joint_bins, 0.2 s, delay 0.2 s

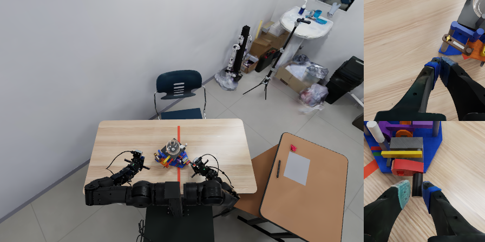R joints 2 36 -38 73 22 18 4, 280 -98 51, 59 59 -56, 70 -71 -1, 13. L joints 10 -94 35 120 -77 13 -4, 270 220 208, 72 -27 -64, -35 -94 -1, 0. Camera -172 -30 1359, 53 0 -85, -1 -100 -1

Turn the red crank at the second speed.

130 125 127 121 126 129 131 33 128 128 128 128 128 128 128 0
